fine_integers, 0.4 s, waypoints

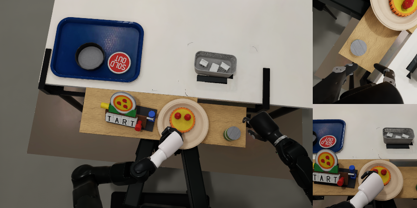R 412 -286 133, 6 21 -98, 80 57 17, 32, tips 0 99 183, 1 145 181, -8 100 123, -30 101 120, -51 110 120. L 373 16 88, 67 5 -74, 33 -91 23, 27, tips 12 107 184, 12 150 185, 14 106 127, 37 110 123, 59 116 121. Camera 226 54 1233, 22 2 -98, 9 -100 0
41152,-28585,13337,-13994,-27408,-3386,3223,-30,9862,18271,81,14499,18058,-794,10034,12344,-2977,10088,12009,-5129,11000,11997,37292,1577,8844,27809,6114,10809,2677,1218,10655,18444,1179,14990,18462,1441,10573,12709,3685,11023,12310,5890,11597,12074

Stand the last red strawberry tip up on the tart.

41155,-28595,13327,-14007,-27402,-3374,3600,-30,9913,18254,81,14496,18058,-794,10034,12344,-2974,10089,11999,-5129,11000,11997,38925,-2129,7688,28419,3088,12354,2483,1219,10643,18448,1179,14996,18462,1441,10573,12709,3682,11023,12303,5889,11597,12070
